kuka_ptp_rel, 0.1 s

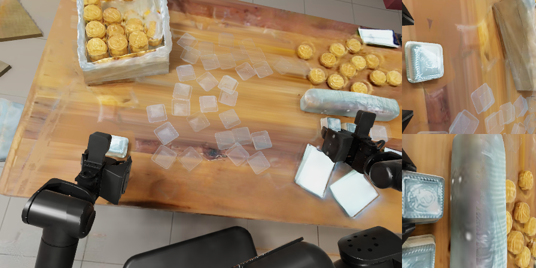R joints -28 -105 82 -109 -110 -13 -18, 341 -617 32, 63 -31 -71, -44 -90 0, 62. L joints -24 37 -22 -115 52 74 4, 519 147 72, 58 -41 -71, -58 -82 0, 98. Camera 204 145 990, 28 -28 -92, -39 -91 16

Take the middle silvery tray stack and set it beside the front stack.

R: PTP_REL {A1 0.13, A2 0.46, A3 0.23, A4 0.36, A5 0.13, A6 -0.36, A7 0.02}
R: GRIP(21.8)
L: PTP_REL {A1 -0.36, A2 0.95, A3 -0.79, A4 0.43, A5 1.98, A6 -1.17, A7 1.13}
L: GRIP(97.6)
